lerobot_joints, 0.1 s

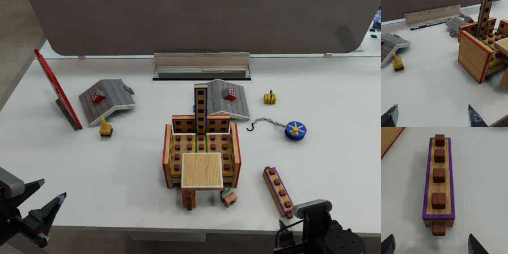R joints 22 55 2 22 6 4, 258 -219 38, 83 22 -52, 25 -97 -1, 61. L joints 34 39 33 -28 57 31, 245 296 215, 84 -45 -31, -48 -88 0, 59. Camera -1 -1 701, 64 4 -77, 2 -100 -3
{"right_j1.pos": 21.6, "right_j2.pos": 54.7, "right_j3.pos": 2.2, "right_j4.pos": 22.0, "right_j5.pos": 6.3, "right_j6.pos": 4.0, "right_grip.pos": 69, "left_j1.pos": 34.1, "left_j2.pos": 39.1, "left_j3.pos": 32.5, "left_j4.pos": -28.1, "left_j5.pos": 57.3, "left_j6.pos": 30.8, "left_grip.pos": 67}

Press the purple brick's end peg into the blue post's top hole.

{"right_j1.pos": 21.4, "right_j2.pos": 54.8, "right_j3.pos": 2.6, "right_j4.pos": 22.0, "right_j5.pos": 6.4, "right_j6.pos": 4.3, "right_grip.pos": 69, "left_j1.pos": 34.1, "left_j2.pos": 39.2, "left_j3.pos": 32.8, "left_j4.pos": -28.2, "left_j5.pos": 57.2, "left_j6.pos": 31.1, "left_grip.pos": 68}
